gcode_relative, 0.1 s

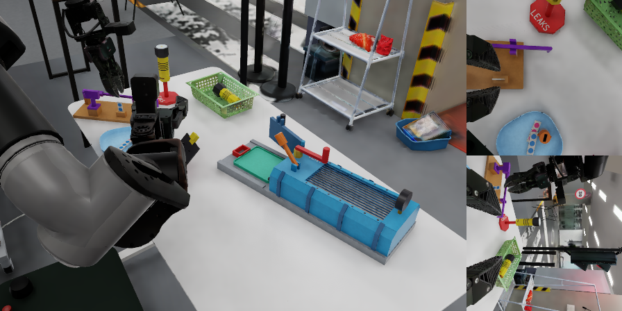R 372 15 229, 50 86 -9, 87 -50 0, 61. L 348 351 98, 19 -15 -97, -64 -76 -1, 25. Camera 63 -853 722, 40 70 -59, 87 -50 0

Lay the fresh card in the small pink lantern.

T1 G91 G1 X0.0 Y0.0 Z0.0 A0.0 B0.0 C0.0 S62.5
T2 G91 G1 X0.4 Y0.3 Z-8.6 A0.0 B0.0 C0.0 S24.4
